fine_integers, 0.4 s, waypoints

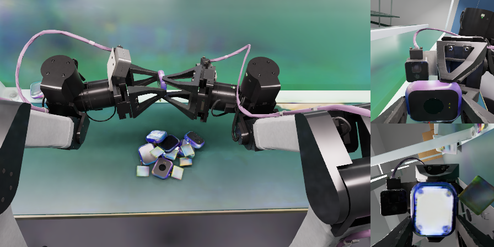R 368 -10 206, 20 98 -2, -23 3 -97, 39. L 380 13 203, 21 -98 2, -96 -20 22, 50. Camera -7 2 715, 50 -7 -86, -4 -100 6
36843,-1022,20619,-15487,3431,254,3932,38007,1289,20292,14220,-9165,12099,4958

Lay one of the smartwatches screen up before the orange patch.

36970,-824,20616,-15490,3391,268,3219,38002,1175,20325,14214,-9209,12116,3934
